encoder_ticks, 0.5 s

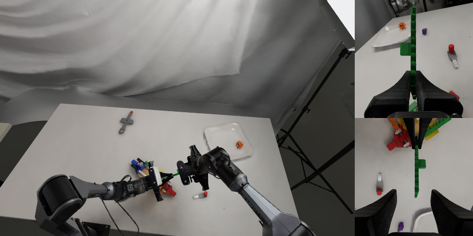R joints 38 83 -69 2 61 -78, 254 -89 208, 25 24 -94, 87 37 32, 48. L joints -40 98 -25 24 -46 9, 254 4 115, 48 -79 -38, -87 -38 -32, 7. Camera -70 -37 919, 64 3 -77, 9 -100 3
2476,2993,1260,2075,2740,1163,48,1589,3166,1759,2318,1530,2156,7

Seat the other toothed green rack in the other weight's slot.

2474,2994,1260,2075,2741,1163,50,1581,3155,1776,2324,1488,2159,0
